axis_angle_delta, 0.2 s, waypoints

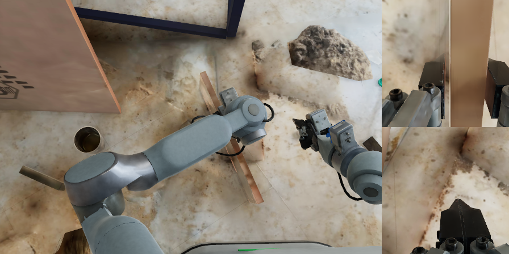R 379 -101 207, 59 25 -77, 43 -90 4, 0. L 361 71 94, 4 1 -100, 35 -94 0, 24. Camera 157 198 1125, 23 -1 -97, -4 -100 0

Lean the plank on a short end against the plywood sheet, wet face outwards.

right position: 0.0 0.0 0.0; rotation: 0.87 0.41 -0.28 0.1
left rotation: -0.71 -0.66 -0.25 0.1; gripper: 0.7
